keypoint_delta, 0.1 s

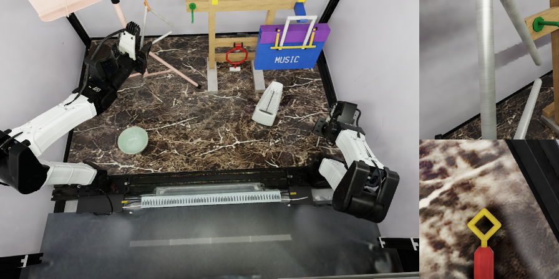R 460 860 405, 20 86 46, 91 0 -41, 29. L -215 558 571, 40 9 91, 88 25 -41, 32. Camera 878, -1 92 38, 100 1 0

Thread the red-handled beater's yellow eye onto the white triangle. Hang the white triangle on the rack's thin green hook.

R498505497496499502505498500 L501486501497485504504488499
